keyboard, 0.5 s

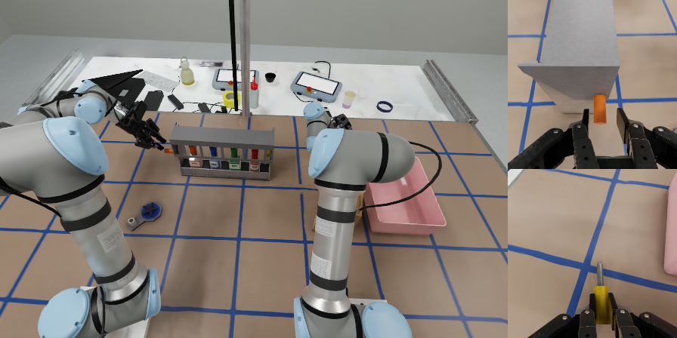R 406 903 852, 55 82 14, 25 0 -97, 18. L -354 769 742, 64 77 -4, -6 -1 -100, 36. Camera 949, 1 78 63, 100 -1 0

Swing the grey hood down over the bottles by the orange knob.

R> x18 L> d1 f1
